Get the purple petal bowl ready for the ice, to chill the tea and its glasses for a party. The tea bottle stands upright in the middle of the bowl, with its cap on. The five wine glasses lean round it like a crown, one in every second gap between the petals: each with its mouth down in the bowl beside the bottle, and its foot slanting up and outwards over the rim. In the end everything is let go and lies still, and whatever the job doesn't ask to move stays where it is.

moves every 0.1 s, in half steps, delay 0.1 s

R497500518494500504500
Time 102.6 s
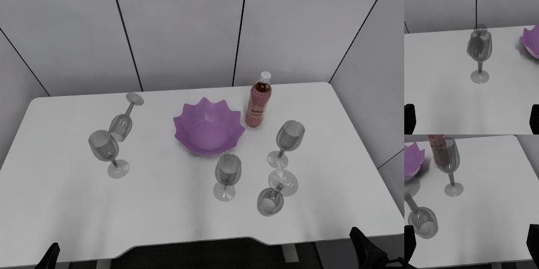C555 R583618274497551586600504501099 L430611267501544590600503498100

R495500538488502505500
R489498567481504509500
R485492589479506510500
R479488617477510510500
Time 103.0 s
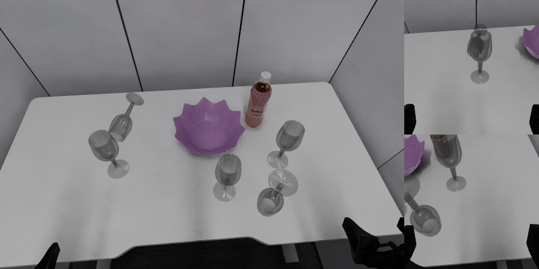C555 R582619280495559580600507500099 L430611267501544590600503498100

R476488637477512510500
R471494652479516508500
R466498660482520505500
R456502659488520497500
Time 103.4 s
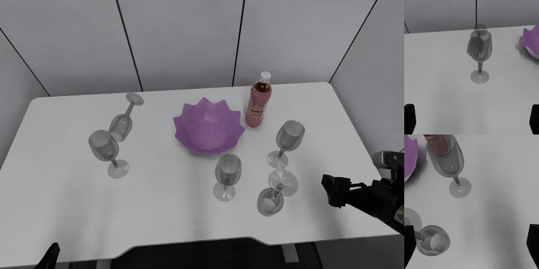C555 R577619302497572569599513492099 L430611267501544590600503498100

R446504658493520491500
R438506654501520486500
R433508649507522484500
R429512647515522481500
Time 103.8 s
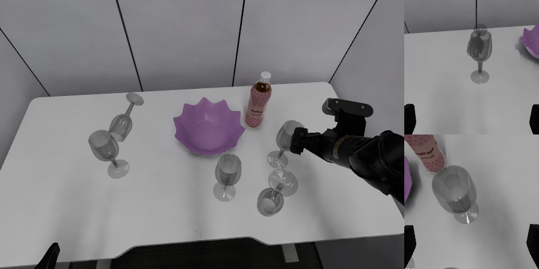C555 R567623327508577563598506480099 L430611267501544590600503498100

R427512645524524480500
R436518634528524478500
R443520624530526480500
R450522611533524482500
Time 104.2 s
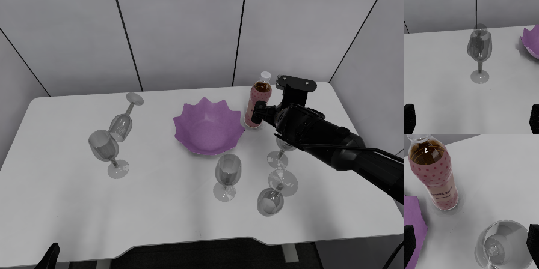C555 R554627351523569569595499469099 L430611267501544590600503498100

R456524603535524485500
R462524585533520488500
R468524574531518492500
R485510545523512494500
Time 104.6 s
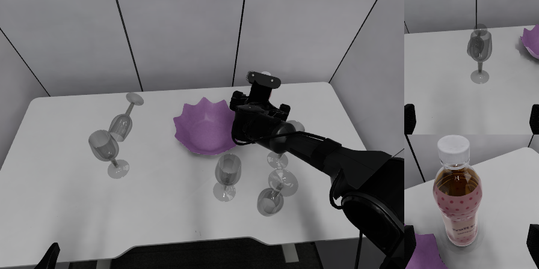C555 R545634367535555576591498459099 L430611267501544590600503498100

R496498522514508495500
R505490508508504497500
R506486504504504496500
R506488504
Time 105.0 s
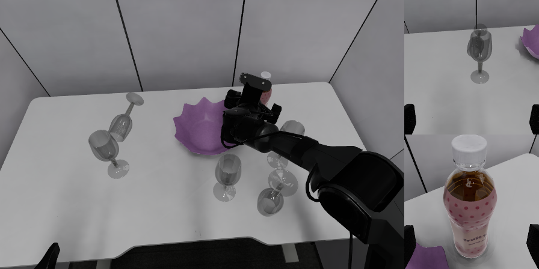C555 R543636371538550578590500456099 L430611267501544590600503498100

R506490504
R506494502
R504498502
hold
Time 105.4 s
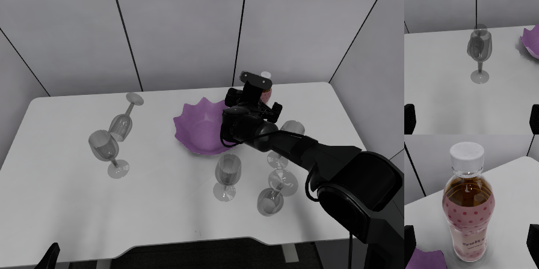C555 R544635371540548578589500454099 L430611267501544590600503498100

hold
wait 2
R506506521
R515512541
R524522558500498500500
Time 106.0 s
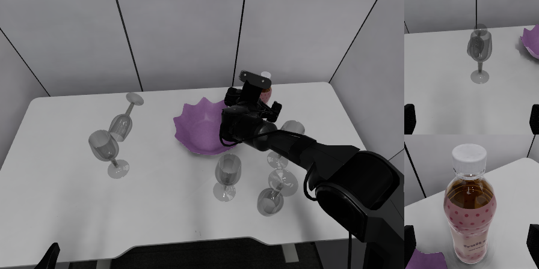C555 R544635373540548578589500454099 L430611267501544590600503498100

R529528566
R526530560
R520528554
R510518533
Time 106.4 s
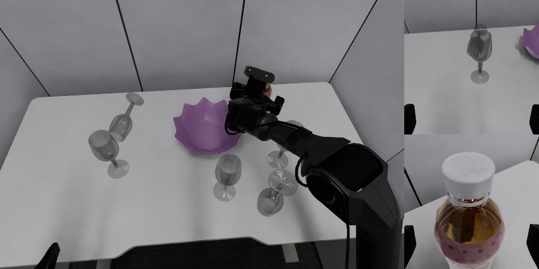C555 R549640382541548578588499453099 L430611267501544590600503498100

R503508518
R497500508502498502460
R496498504502498502460
R498500504500498502460
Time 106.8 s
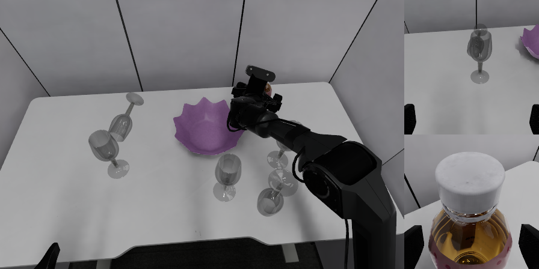C555 R550641385541548578589499454075 L430611267501544590600503498100

R498502504500498502460
R498502502500498502460
R498502502500500504460
R498502502500500502460
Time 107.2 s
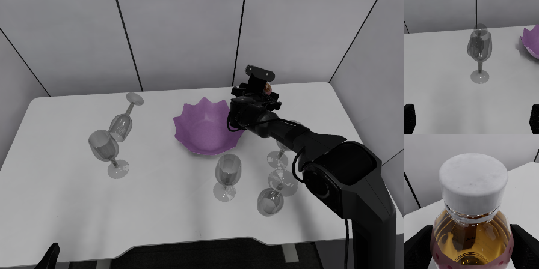C555 R550641385541547578589499454065 L430611267501544590600503498100

R500482502 L502506522492502499500
R500464502 L503514544484504499500
R500440500 L504524579474506498500
R498416498 L506532603470506500500
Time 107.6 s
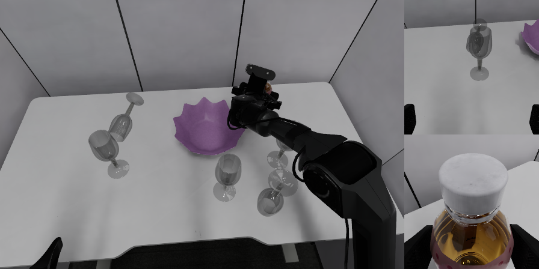C555 R550641386540549577589499454064 L430613271502550587600502496100

R498392496 L508542631468506500500
R500368494510500499490 L511548647468506498500
R497352490514498499490 L514548659472508496500
R493346485514496499490 L518548666478508496500
